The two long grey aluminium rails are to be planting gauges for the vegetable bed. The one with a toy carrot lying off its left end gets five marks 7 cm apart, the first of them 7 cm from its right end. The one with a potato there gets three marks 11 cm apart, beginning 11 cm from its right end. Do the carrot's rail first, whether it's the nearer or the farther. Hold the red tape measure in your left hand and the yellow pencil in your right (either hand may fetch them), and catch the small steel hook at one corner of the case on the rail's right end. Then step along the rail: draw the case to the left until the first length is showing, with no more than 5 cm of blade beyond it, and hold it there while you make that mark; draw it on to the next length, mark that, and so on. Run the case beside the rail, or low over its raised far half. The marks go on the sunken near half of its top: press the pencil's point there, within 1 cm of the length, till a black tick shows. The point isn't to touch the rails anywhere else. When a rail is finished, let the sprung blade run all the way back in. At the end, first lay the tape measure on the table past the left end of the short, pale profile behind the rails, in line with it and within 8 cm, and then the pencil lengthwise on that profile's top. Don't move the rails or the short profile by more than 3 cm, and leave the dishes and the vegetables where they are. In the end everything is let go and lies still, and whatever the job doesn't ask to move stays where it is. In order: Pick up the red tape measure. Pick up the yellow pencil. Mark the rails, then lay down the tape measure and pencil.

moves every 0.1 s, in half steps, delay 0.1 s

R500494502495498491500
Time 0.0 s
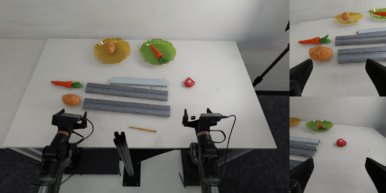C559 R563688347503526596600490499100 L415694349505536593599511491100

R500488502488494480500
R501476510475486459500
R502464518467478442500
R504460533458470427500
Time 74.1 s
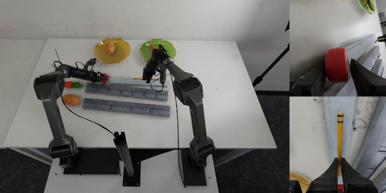C559 R500710410470595509494507400005 L441718417579558519561428467041

R500502500 L438438533504492502500
R500504500 L444408530504492500500
R500514502 L459386523506492501500
R500524502 L474364519510492501500
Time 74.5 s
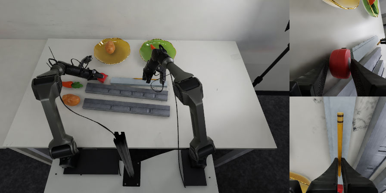C559 R500710410470595509494507400005 L433715420576561520565429471041

R500534502 L484376514512492499500
R500542504 L489398511510494499500
R499538506 L489426509508496497500
R499532506 L489440509508496497500
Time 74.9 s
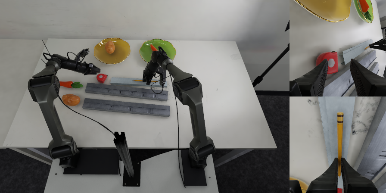C559 R500715409470595507495506400005 L432705421575563523567431472041

R499520506 L491444509508496497500
R499514506 L491444509509498495500
R500510504 L491446509509498495500
R500510504 L491446509510498497500
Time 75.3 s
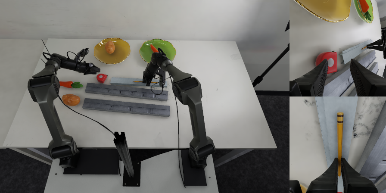C559 R500717410470595508494506400005 L432704421575562523566431472041

R500510504502500498515 L491454507508498497500
R500510504502500498515 L495468505506498497500
R500510502500500498511 L500484504
R500506500 L502494502
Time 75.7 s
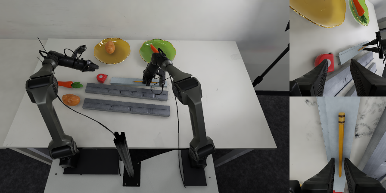C559 R500717410470595509494507400019 L430699422575561526566432470041

R500506498
R500506498
R500500498
R500494500
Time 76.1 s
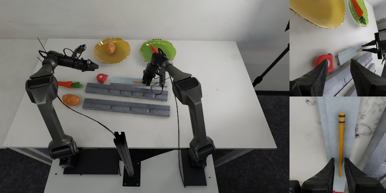C559 R500717410470595509494507400019 L430698422575560526566431470041

R502476498500500500509
R504460496500500500509
R517432490500500500505
R530406485
R538388486506502501500
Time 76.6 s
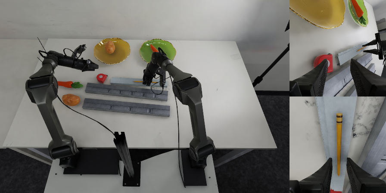C559 R501713409470595507495505400027 L430698422575560526566431470041

R542388487508504501500
R533414490508504501500
R525442489
R515466490
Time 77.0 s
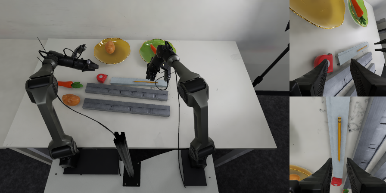C559 R506700408469595511494510401027 L430698422575560526566431470041

R511476491
R509478493
R509476495
R509476495
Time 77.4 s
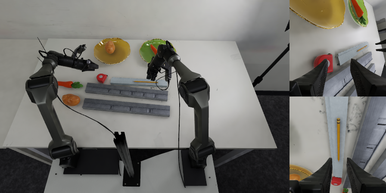C559 R506700407469595511494509401027 L430698422575560526566431470041

R506480497
R504488498
R502496500
hold
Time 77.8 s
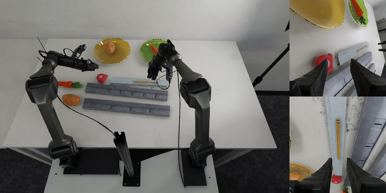C559 R507697407470595511493510401027 L430698422575560526566431470041

hold
hold
hold
hold
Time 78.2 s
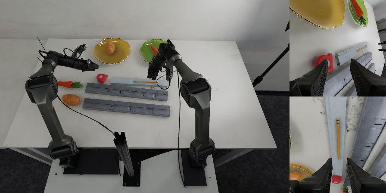C559 R507697407470595511493509401027 L430698422575560526566431470041

hold
hold
hold
hold
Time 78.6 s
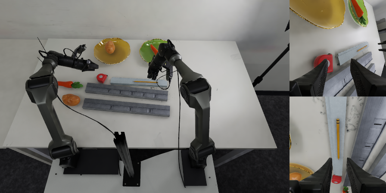C559 R507697407470595511493509401027 L430698422575560526566431470041

hold
hold
hold
hold
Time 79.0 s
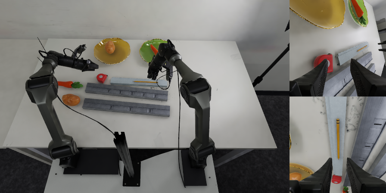C559 R507697407470595511493509401027 L430698422575560526566431470041

done
